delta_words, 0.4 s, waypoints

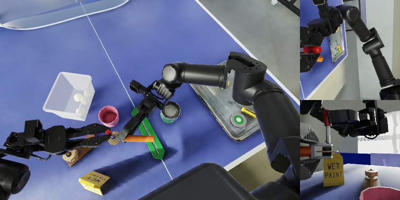R -99 621 143, -60 1 -80, 0 100 1, 33. L -143 542 138, 95 22 21, 21 2 -98, 15. Camera 756, 0 90 43, 100 0 0

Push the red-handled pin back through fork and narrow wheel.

R right 1 down 1 tipaway 0 close 33 L right 1 down 11 tipaway 0 close 14
